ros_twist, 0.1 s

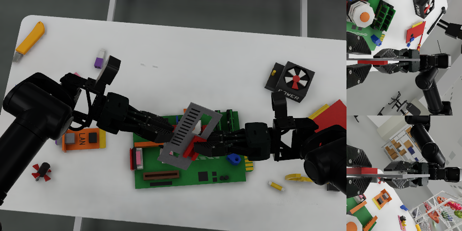R 381 1 167, -14 99 -9, 81 6 -59, 15. L 396 81 186, -17 -93 -34, -81 -7 59, 16. Camera 128 38 1158, 31 3 -95, 10 -99 0

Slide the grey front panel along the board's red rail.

right_twist: {linear: {x: 0.000, y: 0.000, z: 0.000}, angular: {x: 0.00, y: 0.00, z: 0.00}}
right_gripper: {position: 0.000}
left_twist: {linear: {x: -0.016, y: -0.063, z: -0.022}, angular: {x: -0.02, y: 0.01, z: -0.01}}
left_gripper: {position: 0.016}
